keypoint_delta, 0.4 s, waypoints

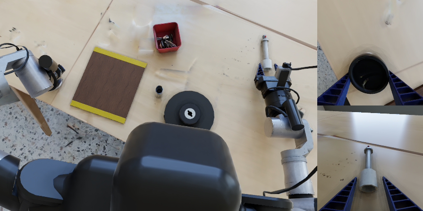R 416 962 368, 2 36 93, 100 1 -2, 57. L -403 959 305, -22 94 25, 75 0 66, 72. Camera 983, 0 98 22, 100 0 0

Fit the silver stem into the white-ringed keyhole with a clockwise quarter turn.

R499501500557501500443500502 L500500500470500473531500527
